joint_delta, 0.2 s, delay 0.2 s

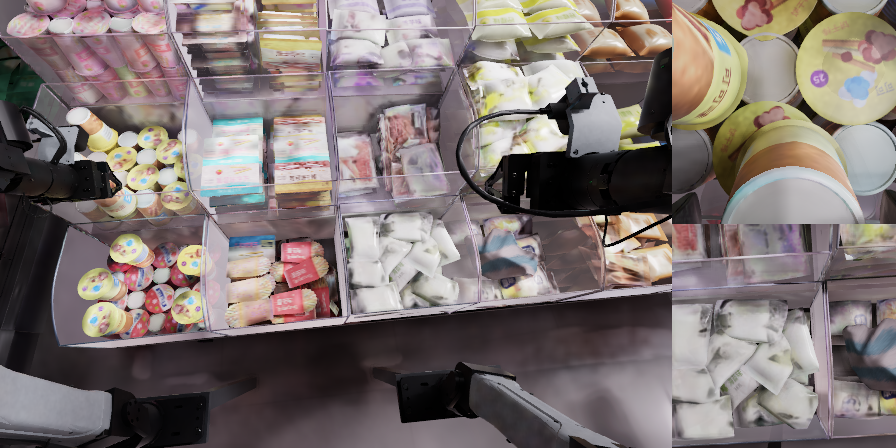R joints -14 76 98 -83 -7 -11, 274 -326 356, 49 1 -87, -2 -100 -2, 98. L joints 16 106 83 -43 5 11, 427 389 158, 42 2 -91, 7 -100 1, 70. Camera 83 -38 705, 39 -7 -92, -8 -100 4

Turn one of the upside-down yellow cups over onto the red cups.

L500500498501500500464
